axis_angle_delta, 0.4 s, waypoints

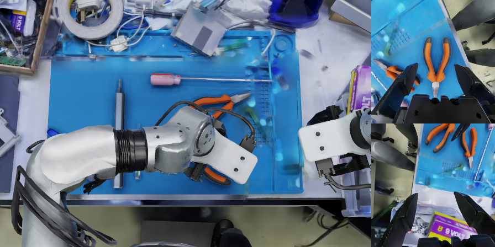R 254 -221 112, -8 32 -94, 97 24 -1, 67. L 238 -52 39, -13 -23 -96, -88 48 0, 70. Camera 141 5 847, 19 -1 -98, 4 -100 2

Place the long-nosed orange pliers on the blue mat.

right position: 0.0 0.0 0.0; rotation: 0.04 0.21 0.98 0.1; gripper: 6.8
left position: -0.2 0.1 -2.4; rotation: 0.67 0.70 -0.23 0.4; gripper: 7.1
